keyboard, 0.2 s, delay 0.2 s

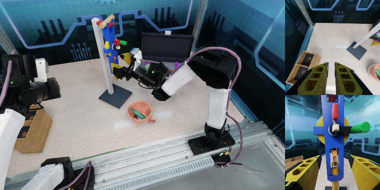R -107 430 579, -84 -29 45, 47 2 88, 68. L -329 417 401, -21 64 74, 96 0 27, 15. Camera 694, 0 75 66, 100 0 0

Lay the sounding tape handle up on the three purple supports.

R> a4 w2 L> x1
